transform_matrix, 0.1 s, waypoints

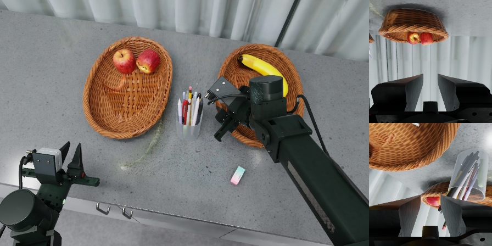R 455 -46 145, 56 46 -69, -79 55 -27, 29. L 284 292 159, 98 0 -19, 0 100 -1, 25. Camera 93 10 775, 42 5 -90, 14 -99 1
right matrix: -0.259 -0.789 0.557 0.455 -0.691 0.554 0.463 -0.046 -0.674 -0.265 -0.689 0.145; gripper: 0.029
left matrix: -0.192 0.003 0.981 0.284 -0.008 1.000 -0.005 0.292 -0.981 -0.008 -0.192 0.159; gripper: 0.025

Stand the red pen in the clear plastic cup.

right matrix: -0.208 -0.852 0.480 0.458 -0.774 0.443 0.452 -0.057 -0.598 -0.277 -0.752 0.137
left matrix: -0.198 0.006 0.980 0.284 -0.007 1.000 -0.008 0.292 -0.980 -0.009 -0.198 0.158
